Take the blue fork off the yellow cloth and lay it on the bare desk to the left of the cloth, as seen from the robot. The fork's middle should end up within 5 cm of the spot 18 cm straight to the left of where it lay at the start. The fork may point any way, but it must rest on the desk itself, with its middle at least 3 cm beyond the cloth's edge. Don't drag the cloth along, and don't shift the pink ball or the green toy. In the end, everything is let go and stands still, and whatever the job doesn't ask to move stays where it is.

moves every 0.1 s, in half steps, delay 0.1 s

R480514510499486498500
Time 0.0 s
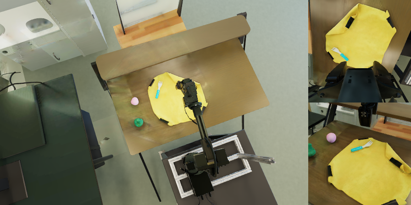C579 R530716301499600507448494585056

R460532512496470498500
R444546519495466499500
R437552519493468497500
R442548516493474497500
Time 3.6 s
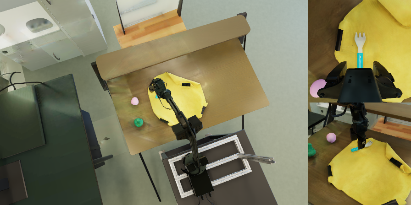C579 R504757313500600502403500525056

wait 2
R500514496497500499473
R499530494497500499473
R500536496499500498484
R498534497
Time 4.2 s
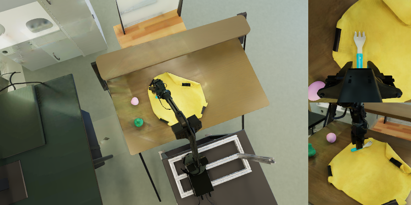C579 R504760313501600501403500524031

R499522498
R500514500
R500508500500502500470
R501504502500502500470
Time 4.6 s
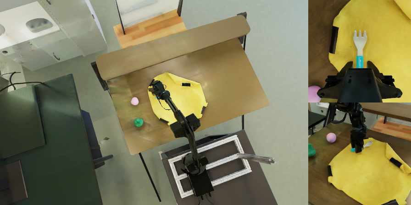C579 R503763312501600501403500524024

R503504501498502501483
R503504501498502501488
R503504501500502500488
R503504501500502500488
R503488501
R503474501
R495452499
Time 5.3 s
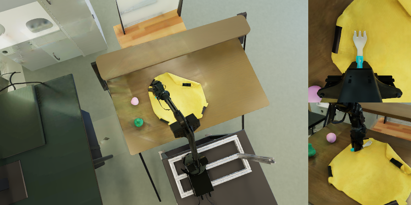C579 R503763312501600501403500523013

R488436495
R489450502
R490472506
R496486505
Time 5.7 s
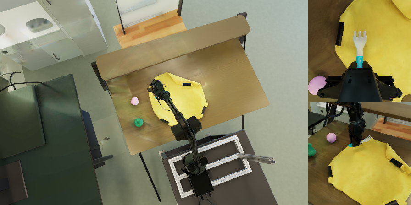C579 R502757311502600499403502524013

R499488505
R499488505
R497488507
R499490505
R499490505
R498490504
R498490504
R498490504
R498490504
R498490504
R498490504
R500494504
hold
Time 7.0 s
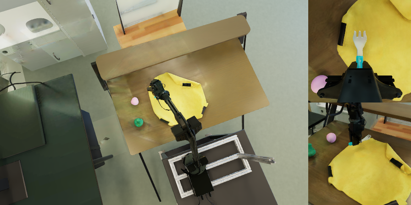C579 R502756311501600500403501524013

hold
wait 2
R474490492500504500490
R448478482500508500490
R453482484
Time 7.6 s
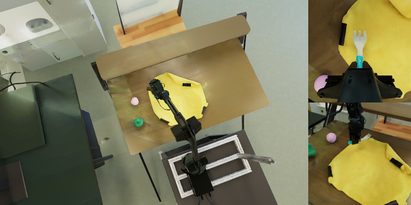C579 R500754311501600500404501528013

R447482481500498500490
R438480478500504500490
R434478479500504500490
R428484473499502498490
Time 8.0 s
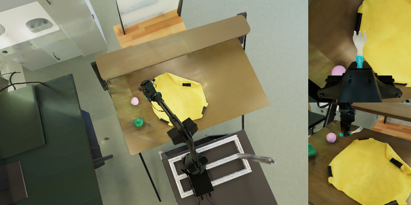C579 R489749308501600501405500532013

R424488473500502500490
R427494471499502498490
R428500468499502498490
R426504469499502498490
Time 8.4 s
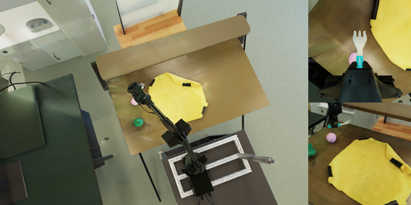C579 R476744304500600501407499537013

R429510470499502498490
R432528471497502499490
R435544473496502498490
R444550475498502497490
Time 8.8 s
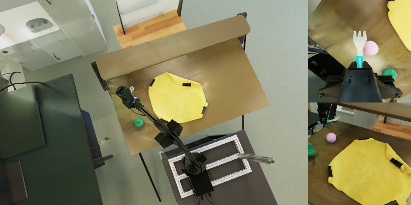C579 R463745300499600501409498541013

R462560479498504497490
R479564484
R489558493499504498490
R492546498
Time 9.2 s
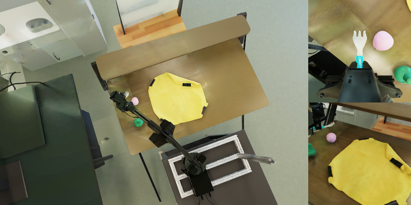C579 R456754296501600499410501544013

R496540498500504500490
R497536499
R499532498
R502528499499502498490
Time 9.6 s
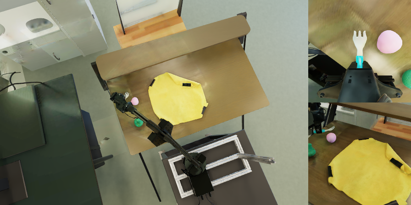C579 R455759297500600500411500546013

R502526499
R502528499500502500490
R502528499
R502524499499502498490
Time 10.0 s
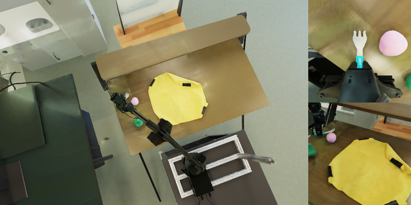C579 R455762297500600500412499547013

R503520498
R502516496
R502512496
R502510499
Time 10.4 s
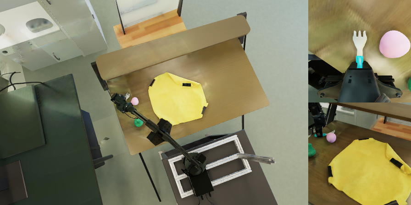C579 R455764296500600500412501548013

R502510499
R502510499
R502510499
R502510499
R503510498
R502510499
R502510499
R502510499
R502510499
R502510499500500500518
R502512496500500500518
R502510499500500500515
R502508499
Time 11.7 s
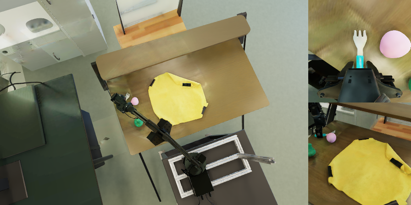C579 R455764297500600500412500548029

R503510498
R502508499
R502510499
R502492499
R502474499
R502438496500500500507
R506408494500500500507
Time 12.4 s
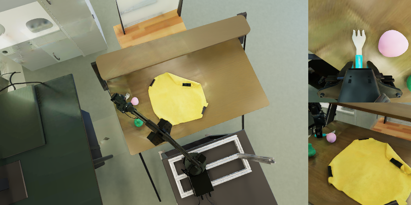C579 R456762296502600499412502548031

R508390493501500502515
R511388491502500503512
R513412490502500503515
R514434489504500502510
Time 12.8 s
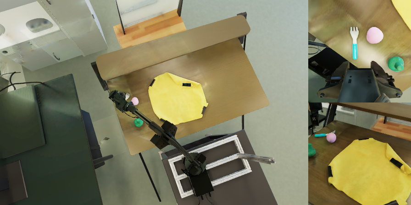C579 R458742294502600498412502548048

R509466492503500501506
R504490495
R502506496
R502508496
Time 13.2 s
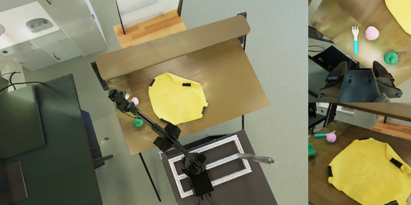C579 R458735294499600501413499548055

R502508496
R502508496
R503506498
R503506498
R503506498
R503506498
R503506498
R502506499
hold
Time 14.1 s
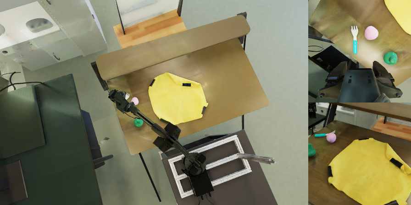C579 R459735293500600500413499548055

hold
hold
hold
hold
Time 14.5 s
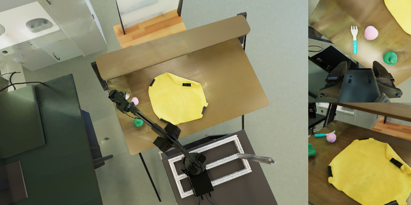C579 R459735293500600500413500548055

hold
hold
hold
hold
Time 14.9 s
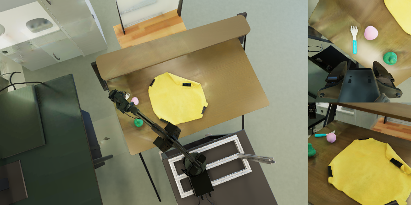C579 R459735293500600500413500548055

hold
hold
hold
hold
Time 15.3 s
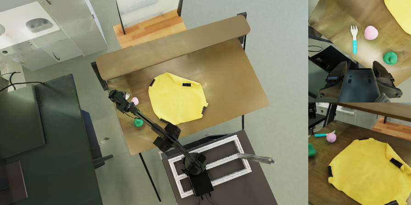C579 R459735293500600500412500548055

done
